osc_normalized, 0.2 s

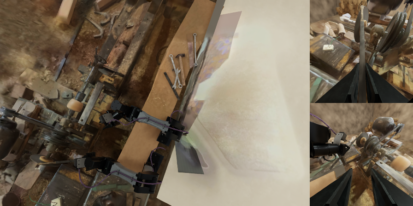R 378 2 331, 53 81 -26, 84 -55 0, 40. L 422 267 237, 80 40 -45, 47 -88 4, 13. Camera 80 -99 1344, 7 -15 -99, -90 -43 0

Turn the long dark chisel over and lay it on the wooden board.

[0.000, 0.000, 0.000, 0.000, 0.000, 0.000, 0.10, 0.000, 0.000, 0.000, 0.000, 0.000, 0.000, 1.00]
